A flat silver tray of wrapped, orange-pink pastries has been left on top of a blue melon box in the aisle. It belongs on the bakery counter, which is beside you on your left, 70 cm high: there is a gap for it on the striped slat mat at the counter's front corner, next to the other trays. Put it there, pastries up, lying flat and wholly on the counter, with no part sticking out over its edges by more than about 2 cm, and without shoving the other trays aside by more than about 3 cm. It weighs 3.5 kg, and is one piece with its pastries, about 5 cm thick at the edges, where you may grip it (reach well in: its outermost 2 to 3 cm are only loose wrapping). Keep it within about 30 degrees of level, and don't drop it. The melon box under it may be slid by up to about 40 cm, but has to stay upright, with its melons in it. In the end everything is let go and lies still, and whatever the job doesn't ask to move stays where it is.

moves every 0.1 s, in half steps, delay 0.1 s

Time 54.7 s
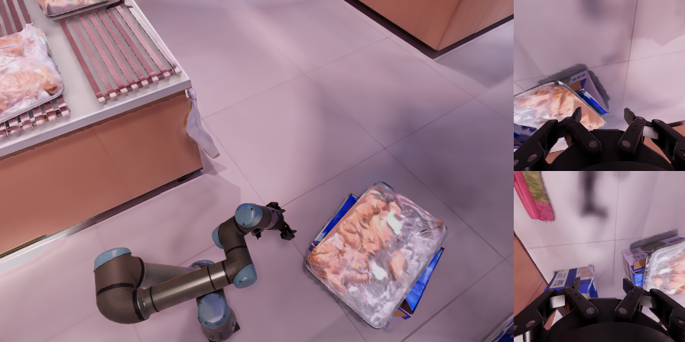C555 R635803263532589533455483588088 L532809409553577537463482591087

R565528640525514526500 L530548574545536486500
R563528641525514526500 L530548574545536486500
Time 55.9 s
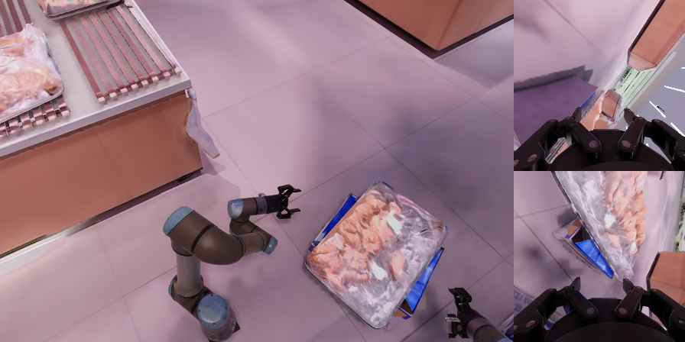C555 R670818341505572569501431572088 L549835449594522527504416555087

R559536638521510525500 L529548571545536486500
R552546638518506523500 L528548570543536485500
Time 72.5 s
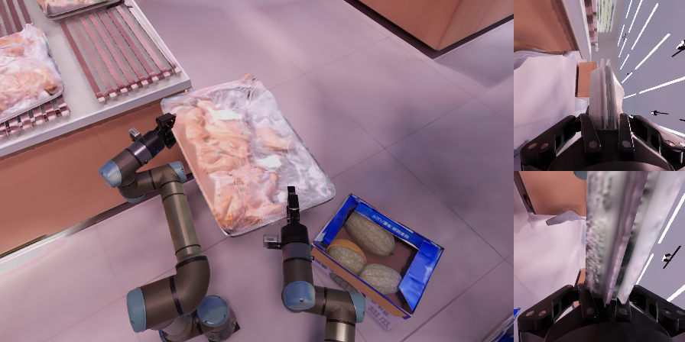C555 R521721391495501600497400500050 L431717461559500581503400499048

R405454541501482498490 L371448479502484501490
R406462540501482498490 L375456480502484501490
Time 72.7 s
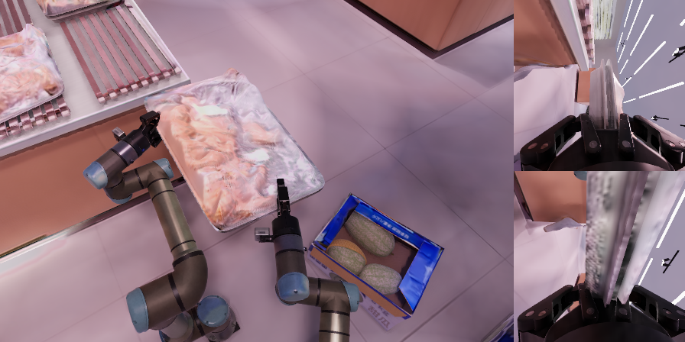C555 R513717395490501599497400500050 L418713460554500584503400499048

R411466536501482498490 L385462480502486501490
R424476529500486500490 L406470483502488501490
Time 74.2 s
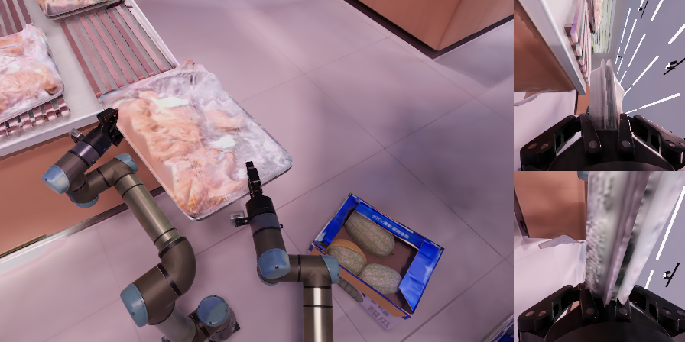C555 R494712403478501598496400500050 L393707457545500590504400498048

R463502537 L469500535
R453506547 L461502543
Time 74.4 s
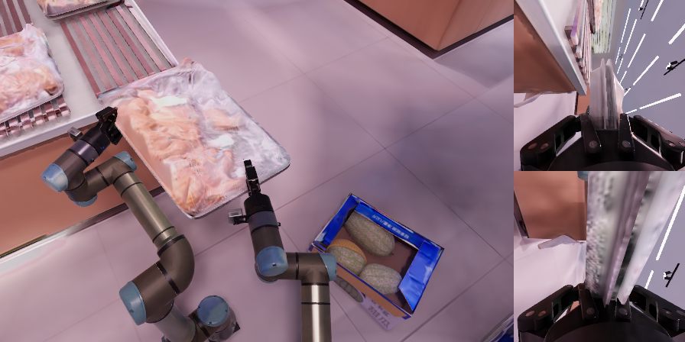C555 R492713407478501598496400500050 L390707460544501590505400499048

R445508554501498498490 L452504552503500502490
R442512559 L448504554
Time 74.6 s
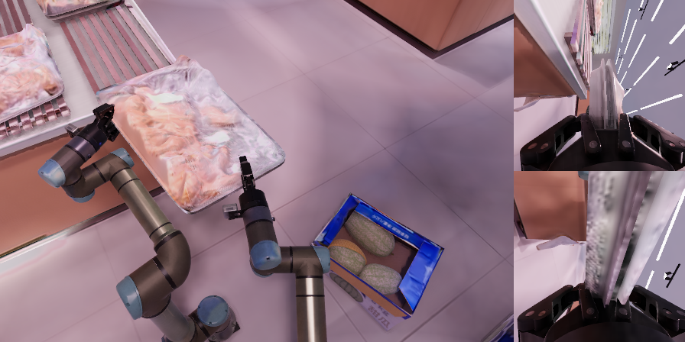C555 R487714412478501598496400500051 L385708465544501590505400498048

R440510560 L448502554
R440512560502498501490 L447504555
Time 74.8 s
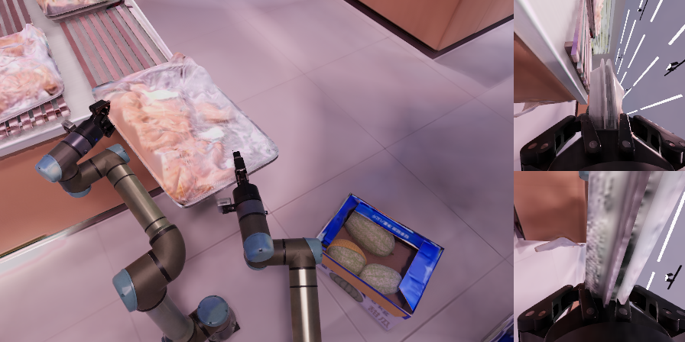C555 R482716418478501597496400500051 L380709470544500590505400498048

R446512557 L450510550
R451512553501498498490 L456514547500500500490
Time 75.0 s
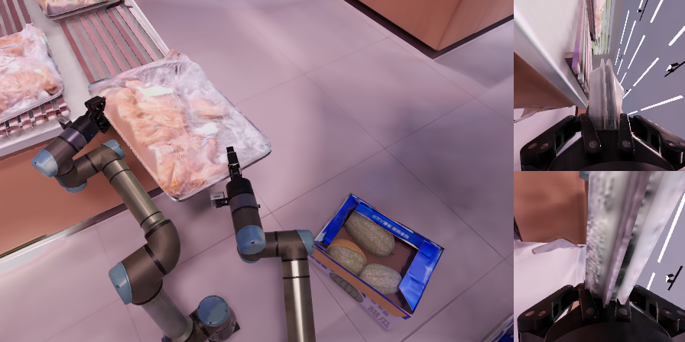C555 R477717424477501597497400500051 L375710475544500590505400497048

R464506535 L469526532500498497490
R473504520502498497490 L480534520496498495490
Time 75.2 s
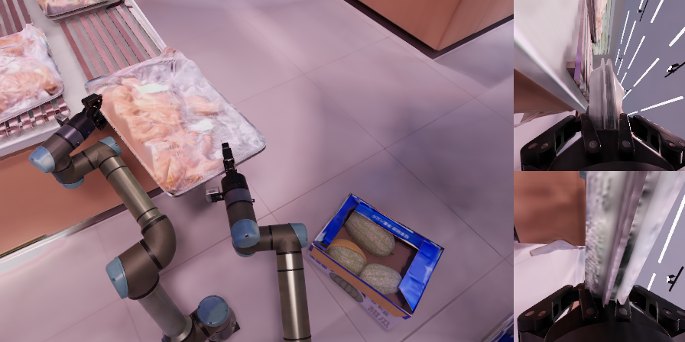C555 R474718428477501597495400500051 L371712479543500590505400498047

R484502505 L493534510498500493490
R489498502 L496528505496500495490
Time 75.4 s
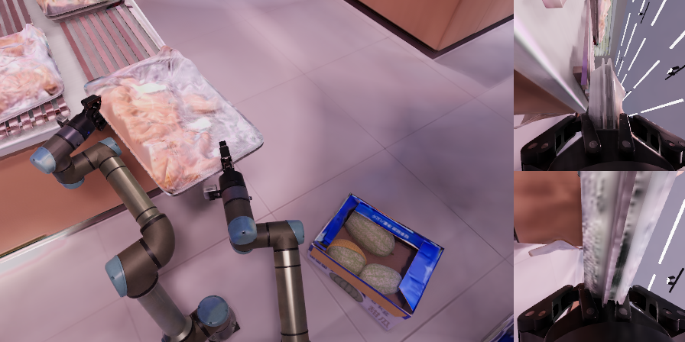C555 R473719429477500597495400499051 L370715480542500591503400499047

R491496498 L502516501
R494496498 L502508501
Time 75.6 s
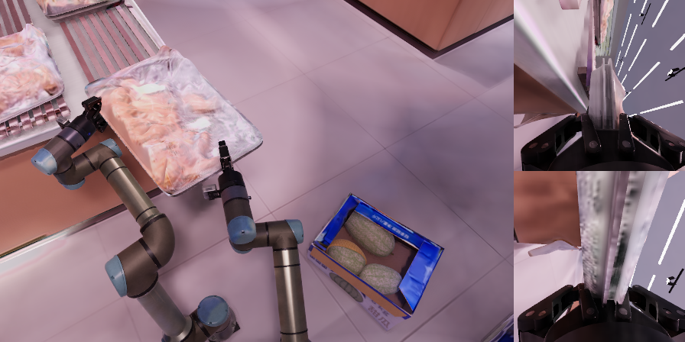C555 R472720429477501597495400499049 L370715480542500591503400498045

R500500500500500500500 L500500500500500500500
R500500500 L500500500
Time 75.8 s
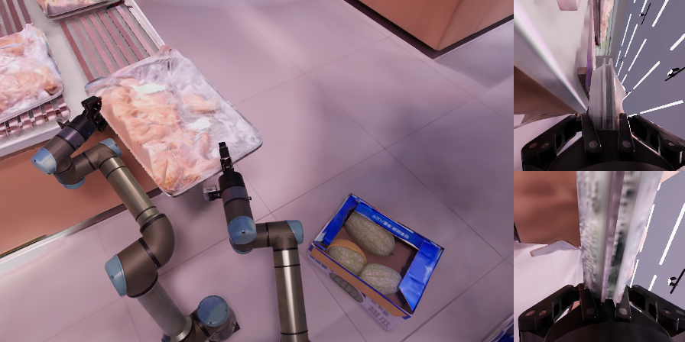C555 R473720430477501597495400499048 L370716480542500591502400499045

R500512497 L498498503
R502496494500500500514 L500498500500500500514
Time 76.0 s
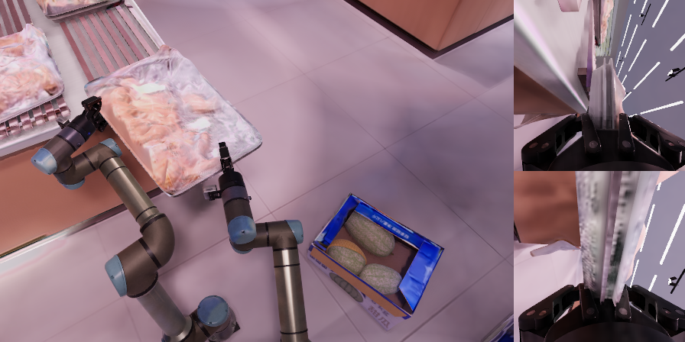C555 R472722430477501597495400500049 L369716481542500591503400498045

R503494492 L499502502
R503490492 L497504500
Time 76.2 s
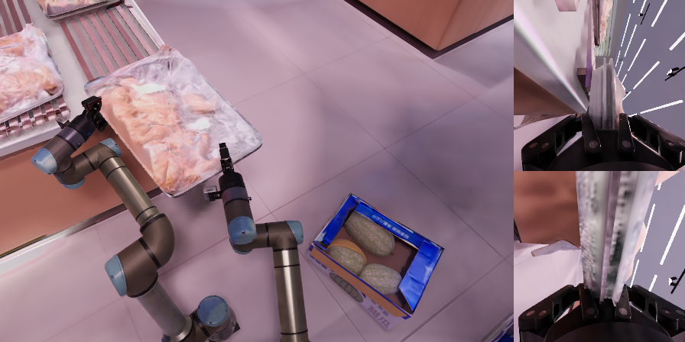C555 R472723430477502597494400501055 L369716481542500591502400499050

R503492492503500500494 L498504499500500500495
R504484491504500501486 L498504499500500500486
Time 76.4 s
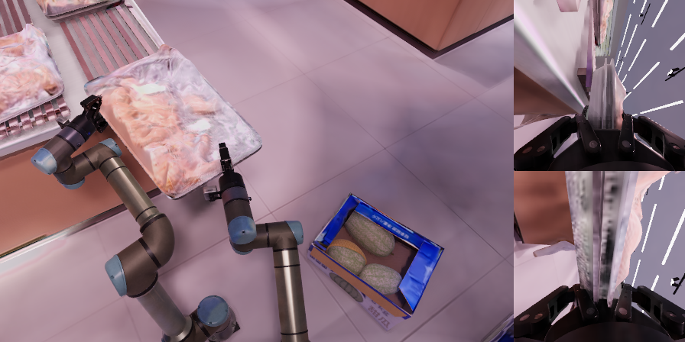C555 R472724430476503597494400502062 L369716481542500591503400499058

R504486491504500501487 L498504499500500500487
R502490491 L500504500
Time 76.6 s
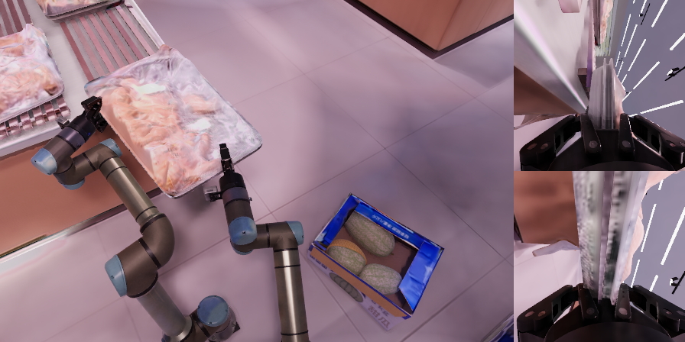C555 R473724430476502597495400501051 L369716481542500591503400498048

R502492491
R502490491
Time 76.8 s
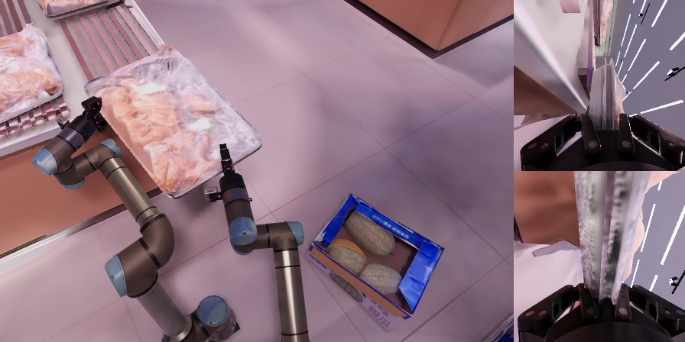C555 R473724430476502597495400501050 L369717480542500591503400498046

R502490494
R501490496
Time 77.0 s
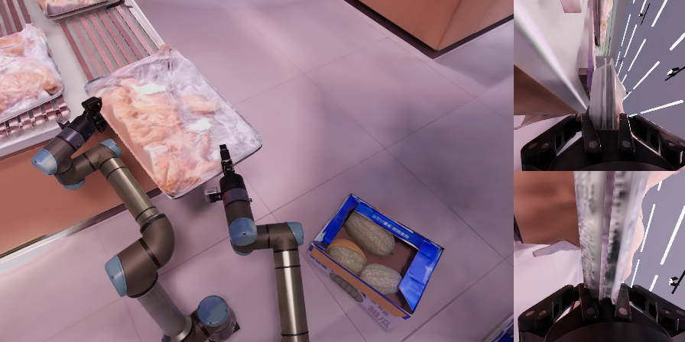C555 R473724430476502597495400501049 L369717480542500591503400498046

R501490496
R501484496 L498500499498500499540
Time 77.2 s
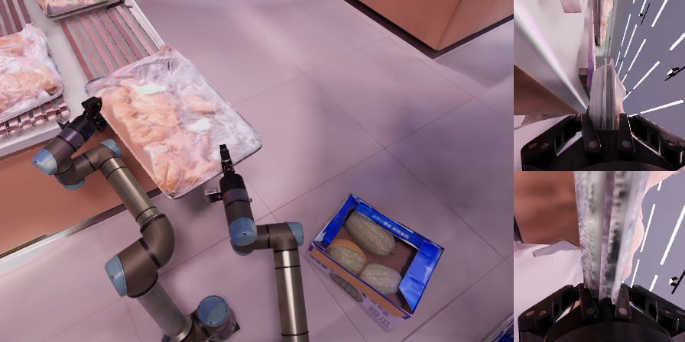C555 R473724430476502597495400501049 L369717480542500591503400498046

R502478494 L498500499498500499540
R502474494 L498500499500500500540
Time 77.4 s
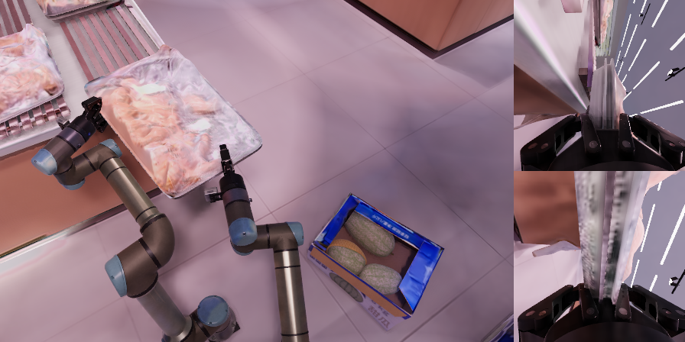C555 R473723430476502597495400500052 L369717480542500591502400499059

R502474494504500498500 L498498499502500501528
R501472496 L496500482500498500515
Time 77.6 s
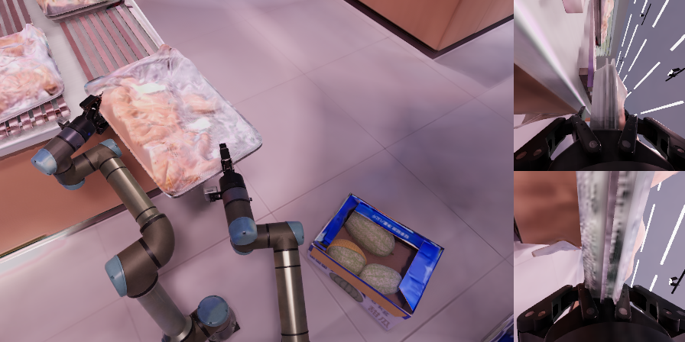C555 R473722430476502597495400500052 L369716480542500591503400498084

R501472496 L491502466500496497500
R501476496 L486506435498492496500
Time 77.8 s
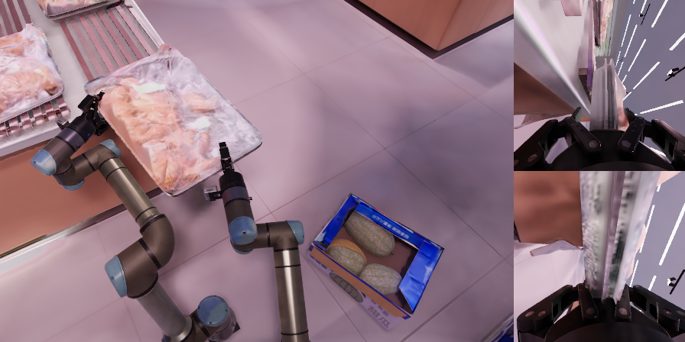C555 R473720430476501597494400500051 L369717478541500591502400499087

R501478496 L485504417498490496500
R499484494503498500500 L497518396498490479500
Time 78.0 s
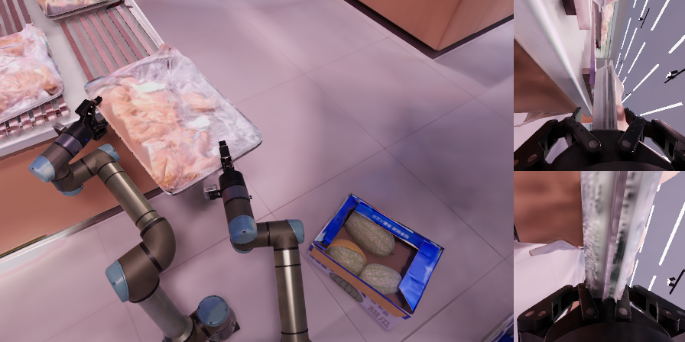C555 R473719430476501597494400500051 L367717470538500592500400500087

R499486494 L510530388502490464500
R499492494503496500500 L532544397504494444500
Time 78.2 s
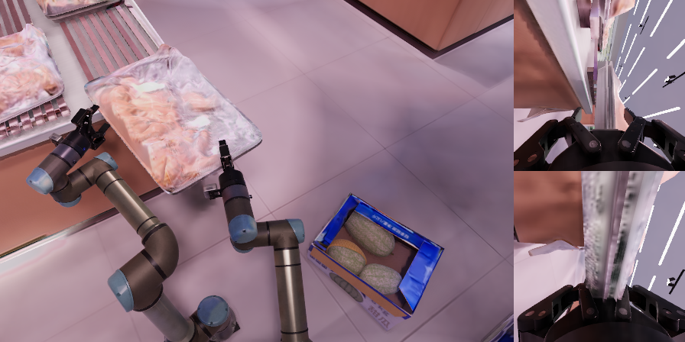C555 R473719430476501597494400499050 L368720460535496593490401499087

R500486493 L544548413506498438500
R500486493503494500500 L553550428508500432500
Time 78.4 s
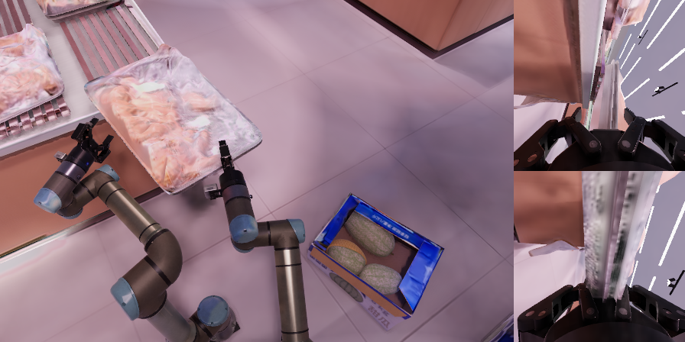C555 R473719430475501597494400499050 L372724452533487594471404497087

R499484492503494500500 L555550429508500432500
R499488494503494500500 L568540436511500431500
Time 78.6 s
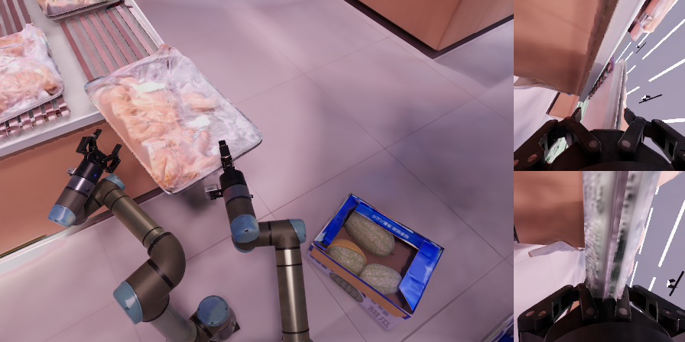C555 R472719430473501596494400499050 L376729445529478593451413495087

R499490494503494500500 L577534443514502433500
R499490494503494500500 L596520454519506434500
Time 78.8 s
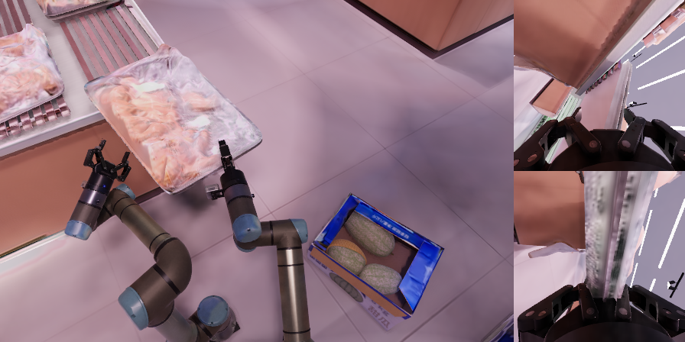C555 R472719429471500596494400499050 L383732440523468592433426491087

R499492494502492501500 L606512461522508437500
R499490494502494501500 L620502472526508437500
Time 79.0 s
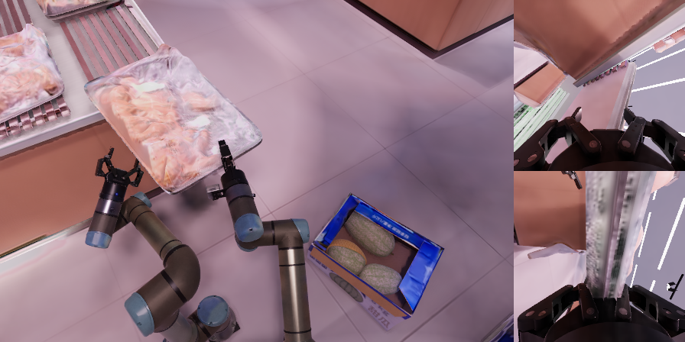C555 R472719429469500595494400498050 L393734436518458589419442489087

R499492494502494501500 L623500474528508439500
R501492496501494498500 L628496478529510437500
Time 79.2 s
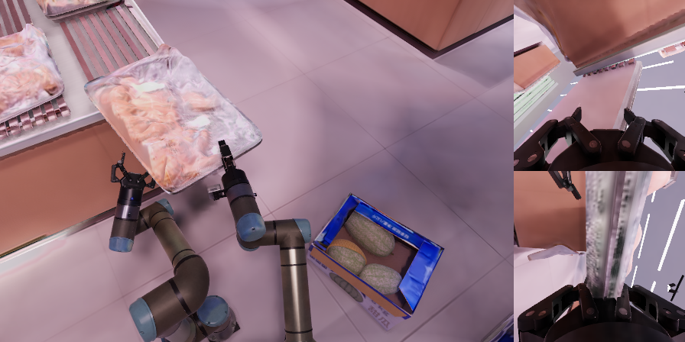C555 R472718429468500595494400498050 L404734434510447584409460486087

R501494496 L627496477529510437500
R501492496501496498500 L626490488526510442500
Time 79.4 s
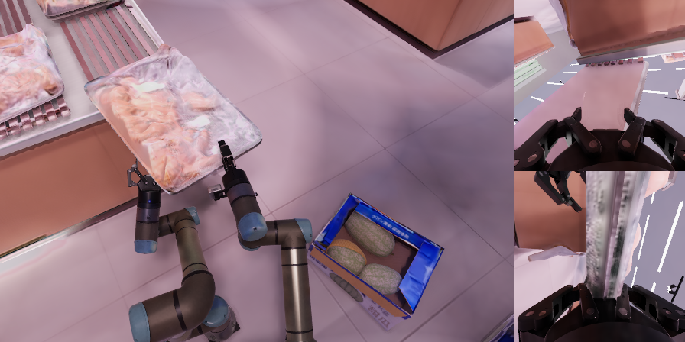C555 R472718429466500594494400498050 L416733432501438579403481487087

R502494497502496501500 L621486498522510449500
R502494497 L602476510516510465500
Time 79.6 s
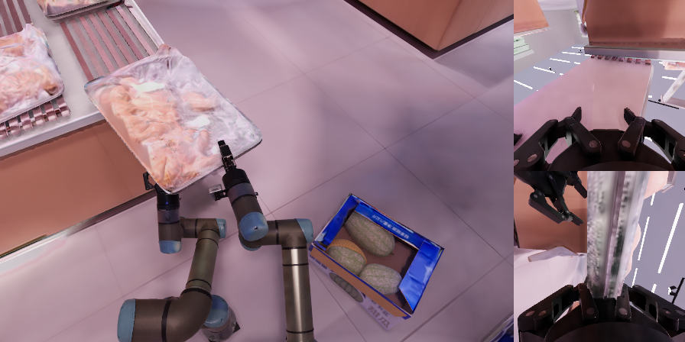C555 R472718429465500594494400498050 L427732431492433574401499489087

R501494498 L583472516513508475500
R501496498500498500500 L545466513508504489500
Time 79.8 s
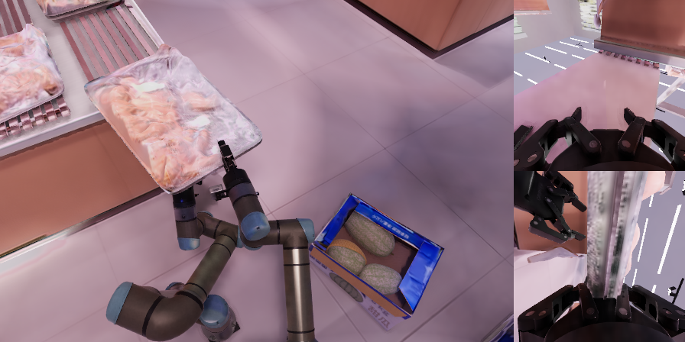C555 R472718429464500593494400498050 L435729432489431571401508492087

R501496498 L524466508504502495500
L503478502
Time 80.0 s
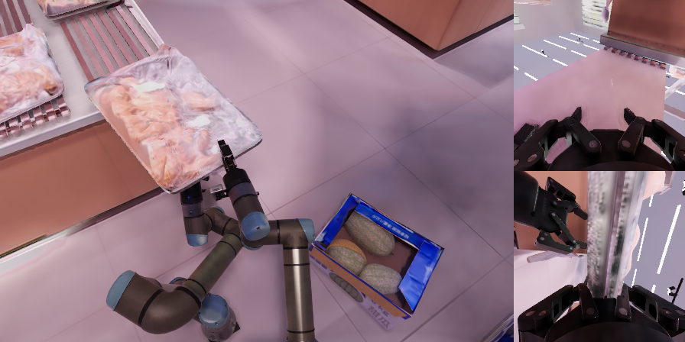C555 R472718429464500593494400498050 L438727433488430570401510493087

L503490500
hold
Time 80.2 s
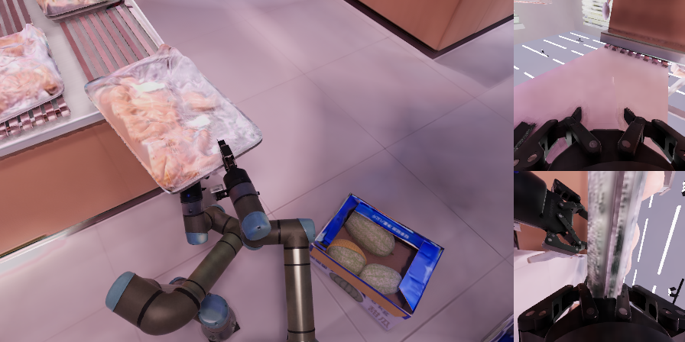C555 R472718429464500593494400498050 L438725433488430570401510493087

hold
hold
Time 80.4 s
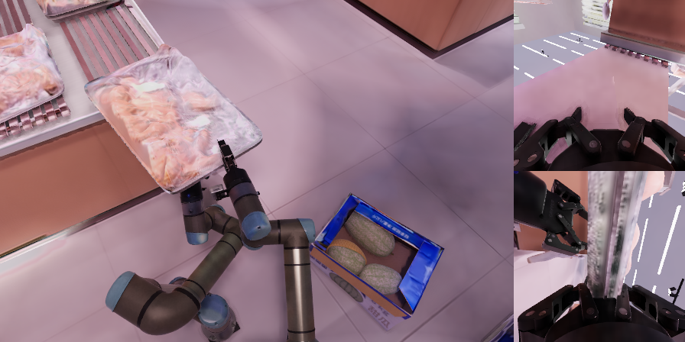C555 R472718429463500593494400498050 L438725433488430570401510493087

hold
R500498500500498500538 L499498502
R500498500500498500538 L499494502
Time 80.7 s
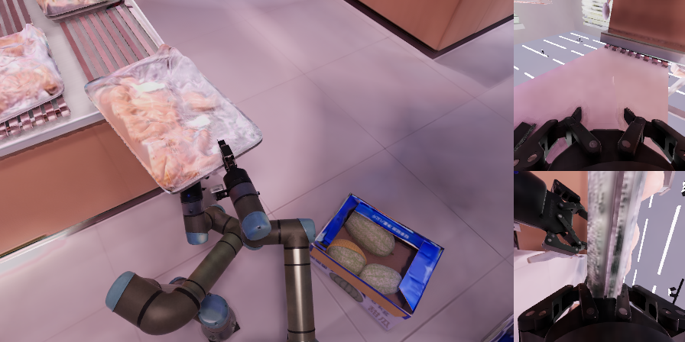C555 R472718429463500593494400498050 L438725433488430570401510493087

R501500498500500500537 L500492500
R502506501500500500523 L501492498
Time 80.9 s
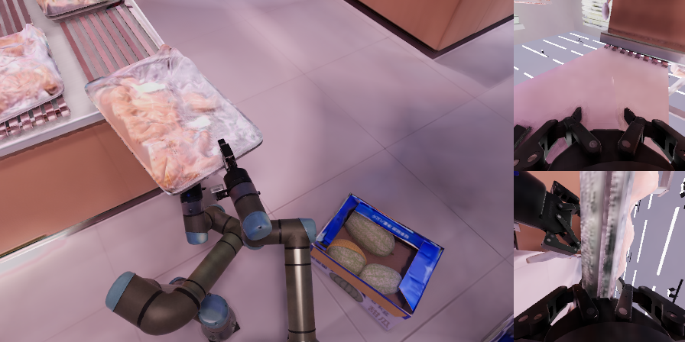C555 R472717428463499593494400497079 L438725434488430571401510492087

R506508485500500500509 L500486497
R508504469 L500480497
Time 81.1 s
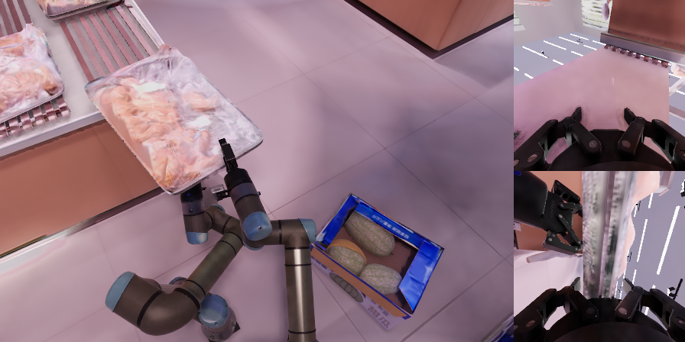C555 R472717428463499593494400497088 L438724434488430571401510492087

R526504437 L500472497
R535500419 L498468496
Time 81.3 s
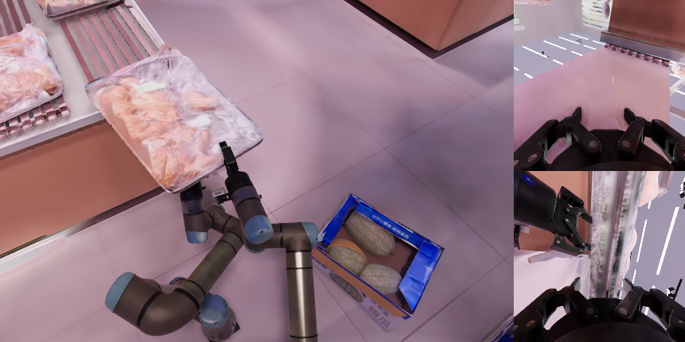C555 R473718424463499593494400497088 L439723434488430571401510492087

R555512402 L498466496
R569514397 L498468496
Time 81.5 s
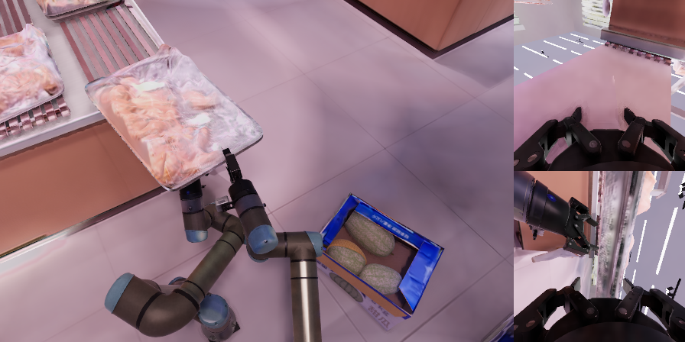C555 R478718414463499593494400497088 L439720434488430571401510492087

R590530405498500503500 L492480504
R602538416 L483488513
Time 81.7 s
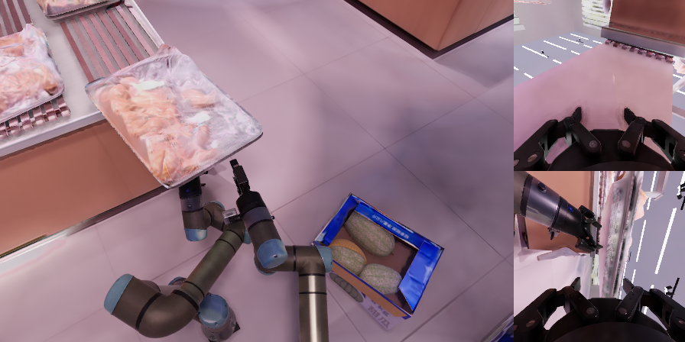C555 R486720405463499593494400497088 L438718434488430571401510493087

R608548428496500505500 L472496524
R608550431498500503500 L470494527
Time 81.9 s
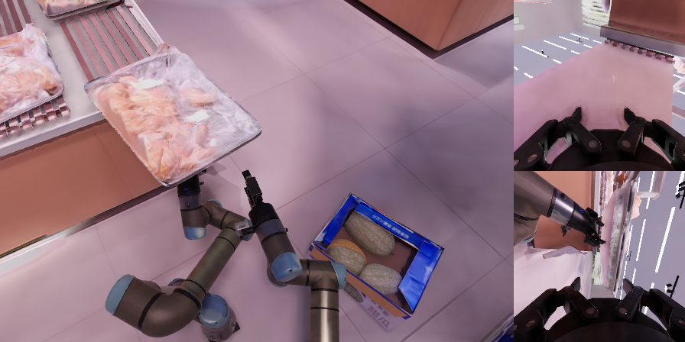C555 R496724398463500593496400498088 L436718436488430570401510493087

R604546437498500506500 L463496537
R597542443 L460496540
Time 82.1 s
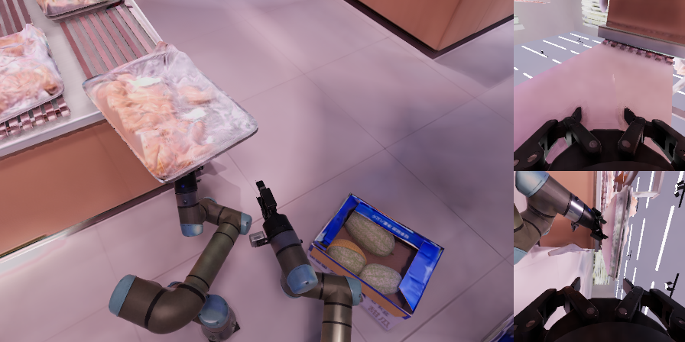C555 R503727393463500593497400498088 L434718439488430570401510492087

R581536451499500504500 L452498549
R568532458 L452496549
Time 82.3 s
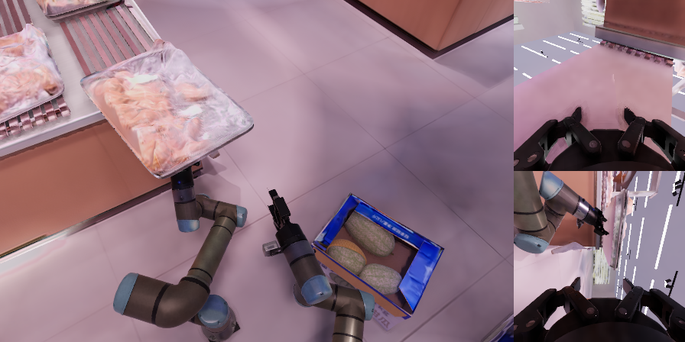C555 R514731387463499593498400498088 L429718444488430570401510493087

R547524470498500503500 L449496552
R537520477 L450496550
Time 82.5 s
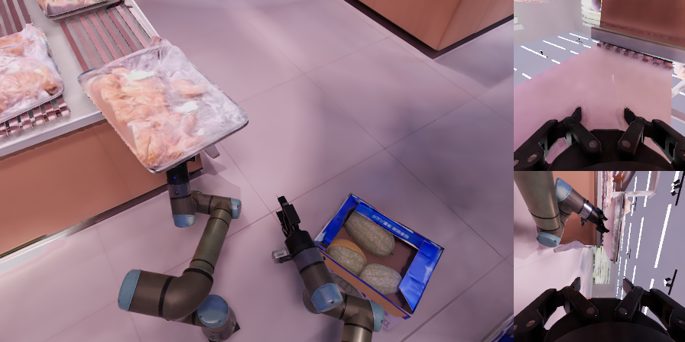C555 R519734384463499593499400499088 L424718449488430570401510493087

R516510489 L450496550
R508506496 L450496550
